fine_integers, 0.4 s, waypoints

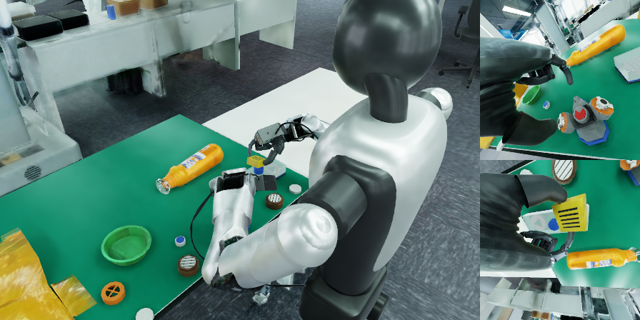R 444 -171 157, -6 57 -82, 99 10 0, 45, tips 47 116 106, 39 148 136, 23 110 67, 1 114 69, -21 114 67. L 386 10 120, 0 0 -100, -98 21 0, 68, tips 68 -91 133, 74 -150 141, 47 -101 73, 25 -111 71, 5 -114 70. Camera -179 653 886, 53 -62 -58, -76 -65 0
44372,-17088,15659,-17696,-19573,-5555,4507,4721,11583,10613,3870,14766,13596,2317,11023,6731,70,11403,6860,-2075,11444,6733,38630,1010,12007,-19673,24442,14,6783,6827,-9109,13311,7389,-14969,14117,4688,-10112,7252,2544,-11089,7139,451,-11429,7023

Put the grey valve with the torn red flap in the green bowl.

44375,-17093,15661,-17703,-19567,-5569,4132,4714,11571,10630,3870,14754,13593,2317,11023,6731,70,11402,6863,-2075,11444,6733,38497,977,5904,-19601,24535,14,4582,7547,-10926,11831,6998,-13600,13909,4688,-10112,7252,2544,-11089,7141,451,-11429,7023
